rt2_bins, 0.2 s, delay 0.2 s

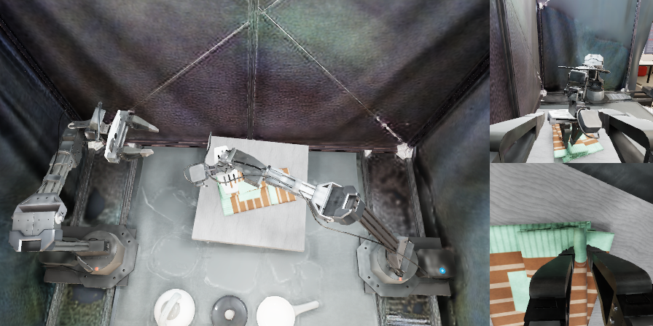R 247 85 123, 14 19 -97, 94 29 19, 10. L 260 273 348, -9 -100 1, -100 9 2, 60. Camera -211 2 1234, 42 1 -91, 3 -100 0

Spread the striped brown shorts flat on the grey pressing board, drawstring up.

0 128 108 163 152 144 130 255 128 128 128 128 128 128 3
